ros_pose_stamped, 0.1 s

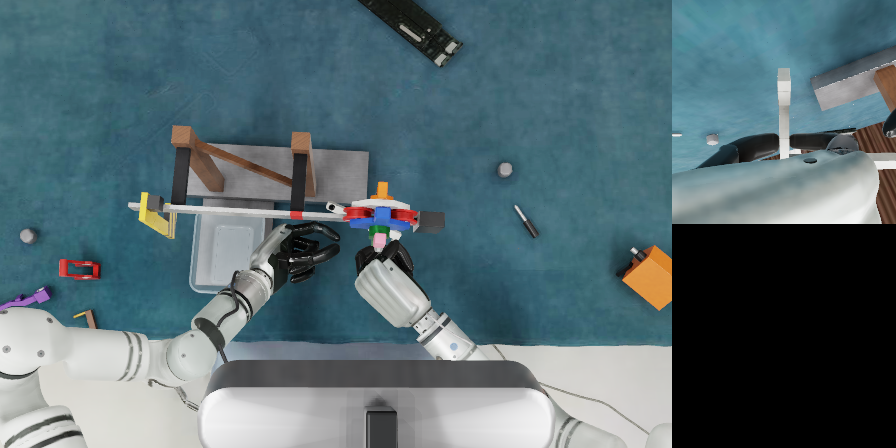R 375 -71 104, 71 -12 -69, 37 90 23, 7, tips 3 107 101, -9 115 134, -14 82 80, -29 82 69, -48 84 66. L 380 13 134, 27 -94 19, 62 1 -78, 25, tips -5 97 111, 14 118 137, 14 82 75, 29 81 63, 47 85 58. Camera 218 13 1135, 19 0 -98, 0 -100 0
right_pose: {position: {x: 0.3754, y: -0.0712, z: 0.1044}, orientation: {x: 0.218, y: 0.893, z: 0.030, w: 0.393}}
right_gripper: {position: 0.0072}
right_thumb: {thumb_x: 0.0031, thumb_y: 0.1072, thumb_z: 0.1013}
right_index: {index_x: -0.0091, index_y: 0.1152, index_z: 0.1335}
right_middle: {middle_x: -0.0137, middle_y: 0.0822, middle_z: 0.0800}
right_ring: {ring_x: -0.0291, ring_y: 0.0819, ring_z: 0.0687}
right_little: {little_x: -0.0482, little_y: 0.0843, little_z: 0.0660}
left_pose: {position: {x: 0.3803, y: 0.0131, z: 0.1335}, orientation: {x: 0.117, y: 0.624, z: -0.692, w: 0.344}}
left_gripper: {position: 0.0251}
left_thumb: {thumb_x: -0.0047, thumb_y: 0.0973, thumb_z: 0.1107}
left_index: {index_x: 0.0136, index_y: 0.1180, index_z: 0.1366}
left_middle: {middle_x: 0.0138, middle_y: 0.0821, middle_z: 0.0755}
left_ring: {ring_x: 0.0288, ring_y: 0.0813, ring_z: 0.0635}
left_little: {little_x: 0.0468, little_y: 0.0852, little_z: 0.0582}

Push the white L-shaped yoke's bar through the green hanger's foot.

right_pose: {position: {x: 0.3776, y: -0.0681, z: 0.1054}, orientation: {x: 0.213, y: 0.891, z: 0.031, w: 0.399}}
right_gripper: {position: 0.0000}
right_thumb: {thumb_x: 0.0030, thumb_y: 0.1072, thumb_z: 0.1014}
right_middle: {middle_x: -0.0136, middle_y: 0.0822, middle_z: 0.0798}
left_pose: {position: {x: 0.3983, y: -0.0039, z: 0.1281}, orientation: {x: 0.025, y: 0.596, z: -0.708, w: 0.379}}
left_gripper: {position: 0.0305}
left_thumb: {thumb_x: -0.0048, thumb_y: 0.0978, thumb_z: 0.1099}
left_index: {index_x: 0.0136, index_y: 0.1172, index_z: 0.1363}
